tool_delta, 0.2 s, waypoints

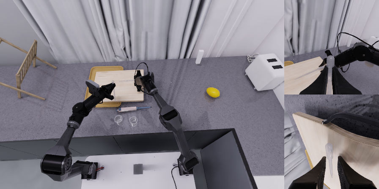R -57 884 653, -32 76 57, 1 60 -80, 21. L -176 703 491, 63 11 77, 77 -18 -61, 7. Camera 950, -1 86 52, 100 1 0

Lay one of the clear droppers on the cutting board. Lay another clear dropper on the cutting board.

R498496485500500500501 L515470512515503508495
